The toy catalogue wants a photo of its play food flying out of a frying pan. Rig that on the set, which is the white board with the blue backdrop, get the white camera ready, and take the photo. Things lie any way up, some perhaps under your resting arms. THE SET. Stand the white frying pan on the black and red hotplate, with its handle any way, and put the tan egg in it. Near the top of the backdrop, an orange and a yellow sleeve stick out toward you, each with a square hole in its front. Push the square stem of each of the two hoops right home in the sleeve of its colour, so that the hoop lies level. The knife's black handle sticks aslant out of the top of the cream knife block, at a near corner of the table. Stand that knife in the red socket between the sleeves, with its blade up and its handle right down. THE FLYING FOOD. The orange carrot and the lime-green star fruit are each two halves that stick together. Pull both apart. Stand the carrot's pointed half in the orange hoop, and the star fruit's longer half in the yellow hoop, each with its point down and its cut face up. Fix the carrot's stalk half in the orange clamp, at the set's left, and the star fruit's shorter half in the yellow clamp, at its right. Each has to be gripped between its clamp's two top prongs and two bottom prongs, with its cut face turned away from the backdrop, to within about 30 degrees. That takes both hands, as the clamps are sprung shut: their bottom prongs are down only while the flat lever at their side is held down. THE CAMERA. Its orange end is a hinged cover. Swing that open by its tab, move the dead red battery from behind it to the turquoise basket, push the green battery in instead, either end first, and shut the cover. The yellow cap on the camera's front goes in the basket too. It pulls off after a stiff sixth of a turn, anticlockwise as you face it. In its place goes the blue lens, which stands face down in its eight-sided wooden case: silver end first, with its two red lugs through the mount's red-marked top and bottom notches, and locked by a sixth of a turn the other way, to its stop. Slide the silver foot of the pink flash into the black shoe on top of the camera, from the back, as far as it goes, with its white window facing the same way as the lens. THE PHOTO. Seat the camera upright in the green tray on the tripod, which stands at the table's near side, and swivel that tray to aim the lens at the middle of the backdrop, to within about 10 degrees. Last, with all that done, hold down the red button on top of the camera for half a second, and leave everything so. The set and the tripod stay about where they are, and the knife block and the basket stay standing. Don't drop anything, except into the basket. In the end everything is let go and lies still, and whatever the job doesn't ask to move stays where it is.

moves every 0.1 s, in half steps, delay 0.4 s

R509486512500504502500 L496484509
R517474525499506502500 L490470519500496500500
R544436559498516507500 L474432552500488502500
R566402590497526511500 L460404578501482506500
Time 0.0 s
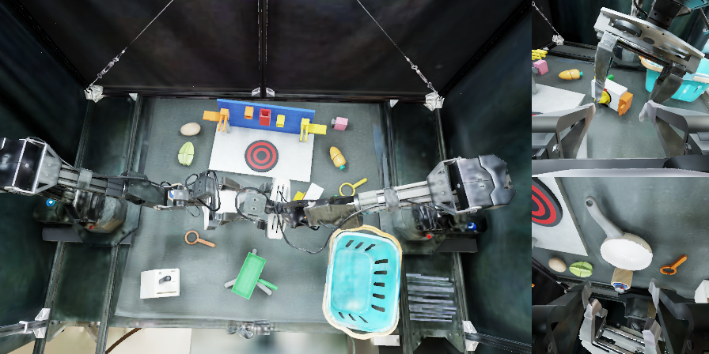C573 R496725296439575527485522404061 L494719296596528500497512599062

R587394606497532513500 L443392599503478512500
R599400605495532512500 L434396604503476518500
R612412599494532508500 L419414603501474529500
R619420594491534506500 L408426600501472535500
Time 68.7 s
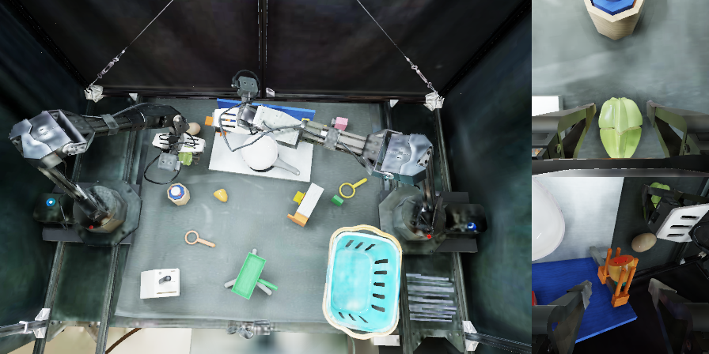C573 R477720355456582536411456491061 L439758340495597476598501482061

L497502505
L497502505
L497502505
L497502505
L500500506
L497500505
L497500505
L497502505
L497502503
L497502505
L497502503
L497502505
L497502505
L497500505
L497502503
L497500505
L497500503
L497502505
L497500505
L497502505
L495502503
L497500505502500500460
L497502503502500500460
L497492503502500500460
L496482501500500500460
L494458501500500500460
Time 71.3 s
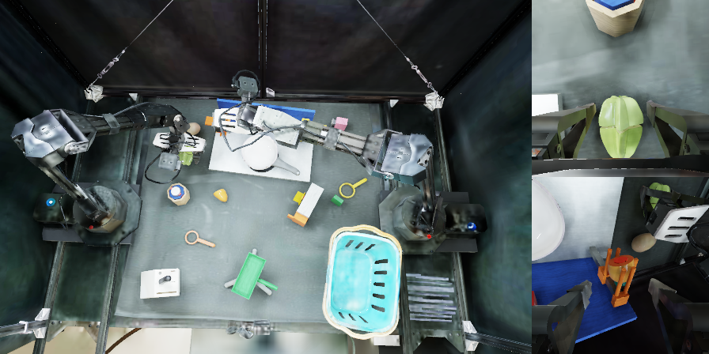C573 R477720355456582536411456491061 L440759340495597476598501482048

L497434505502500500460
L534434495518496489490
L568444485532492479490
L608456470547492467490
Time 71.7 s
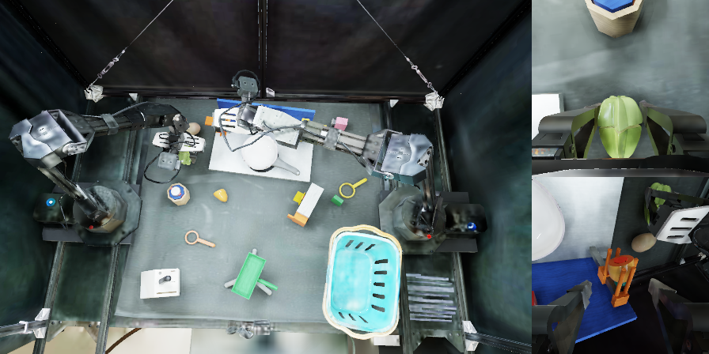C573 R477720355456582536411456491061 L439756340495597476598501482044

L624466458556490461490
L620474459554492461490
L608476464549494465490
L592478472542496471490
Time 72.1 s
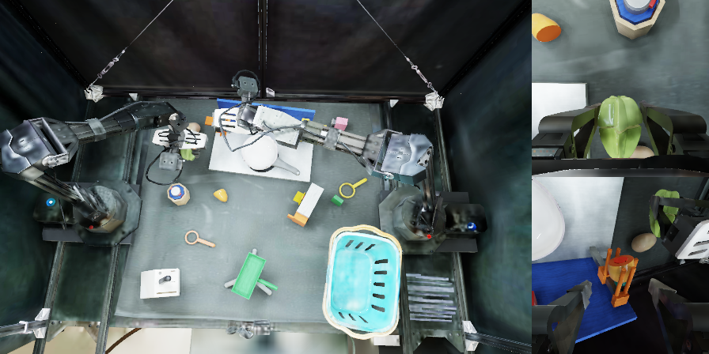C573 R477720355456582536411456491061 L450745339506600492599493487044

L580482475539498476490
R508498490499492496500 L577484478538498478490
R516494481498484492500 L579482480537498476490
R542488452496460483500 L581478479537500476490
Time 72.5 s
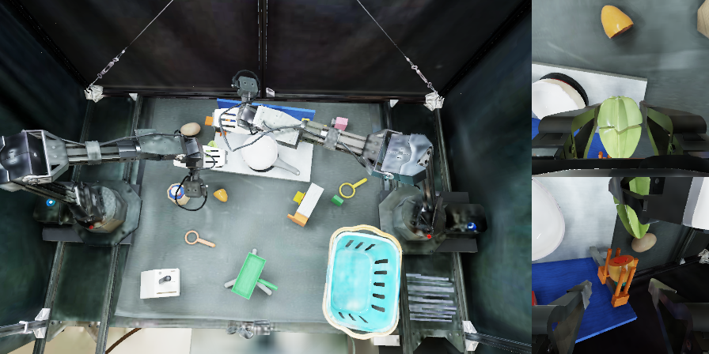C573 R477720355456582536411456491061 L470740333526594524596475491044

R562482426493442473500 L579476480535500477490
R570480420491438471500 L576474481534500479490
R571482424491442471500 L574474481534500479490
R563486432492448475500 L570476482532498479490
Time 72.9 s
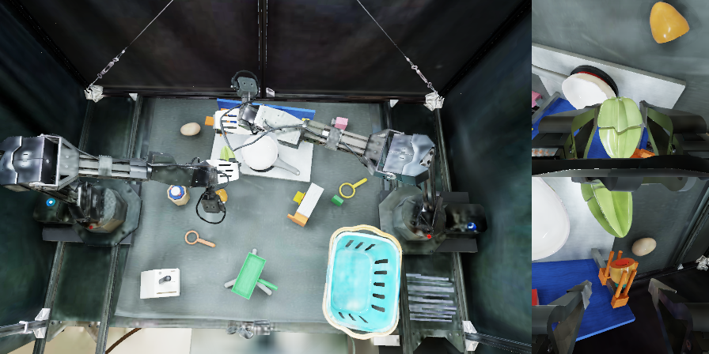C573 R479719350456585530410461480061 L482739329536582544593465490044

R556488438492454477500 L569476480530498480490
R548492444493460479500 L559476481527500483490
R541496450493464481500 L552478485523500484490
R532500455494470485500 L539482490515500488490
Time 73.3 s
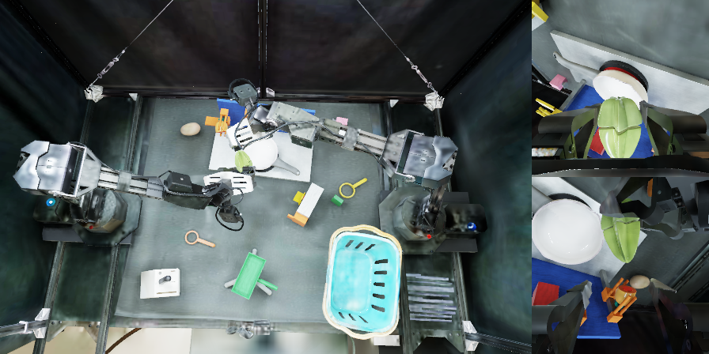C573 R491715337464592512419475447061 L494736326543568560589457485044

R525500461495476487500 L529484493510500491490
R517502471496484491500 L518486491506500492490
R511502479496488493500 L511488495505502495490
R505504486497492497500 L509490496
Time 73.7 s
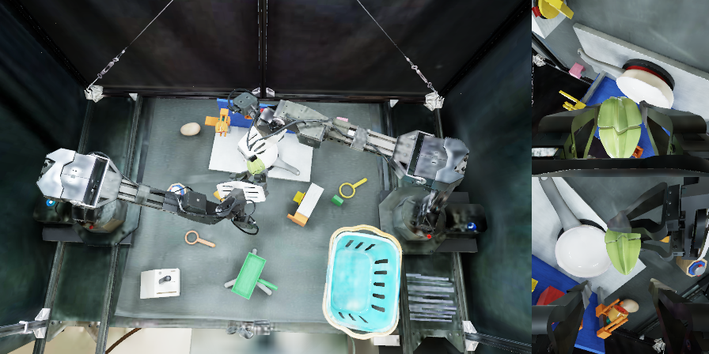C573 R498712330472596502430482431061 L502734324547556569586452481044

R502506491 L509490496
R500506494 L507490496
R500508494 L507490496
R499508494 L507490496
